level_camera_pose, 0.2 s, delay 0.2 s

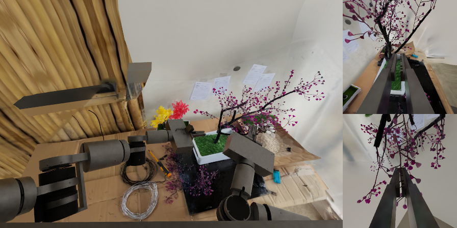R 296 477 365, 45 0 89, -86 -26 44, 3. L 130 590 426, 93 27 26, 27 -1 -96, 6. Base. Camera 911, -1 73 68, 100 1 0
R574619341545500589414474544003 L532648357593527526527499404006 B500500500

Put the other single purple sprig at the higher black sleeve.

R575619344545500589414474543000 L532648356593527526527499404006
